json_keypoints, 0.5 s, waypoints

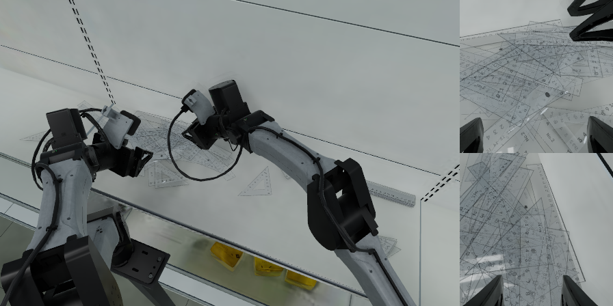R 344 294 66, 13 80 -59, 98 -18 -3, 43. L 213 373 106, 75 -11 -65, -14 -99 1, 75. Camera -122 -1 725, 54 21 -82, 37 -93 0
{"right": {"points": [328.8, 197.9, 137.0, 313.4, 299.4, 67.3, 375.2, 287.9, 65.3]}, "left": {"points": [122.6, 386.1, 183.2, 206.6, 326.1, 105.8, 219.8, 419.8, 105.3]}}

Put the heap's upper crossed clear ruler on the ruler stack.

{"right": {"points": [328.0, 195.9, 108.0, 316.3, 299.2, 40.4, 376.9, 286.1, 38.5]}, "left": {"points": [122.2, 385.9, 183.0, 206.3, 325.4, 105.7, 219.5, 420.3, 105.3]}}
